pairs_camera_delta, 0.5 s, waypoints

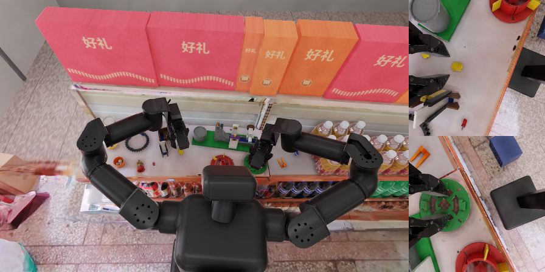R 257 132 1174, -2 53 85, -90 -38 22, 40. L -125 44 1190, -1 53 85, -95 27 -18, 38. Camera 1088, 1 -53 -85

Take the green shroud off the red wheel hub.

R: position x=+0 y=+4 z=+7 rotation rx=+0.0 ry=+0.0 rz=+0.0 grip=-11 | L: position x=+0 y=+0 z=+0 grip=+1
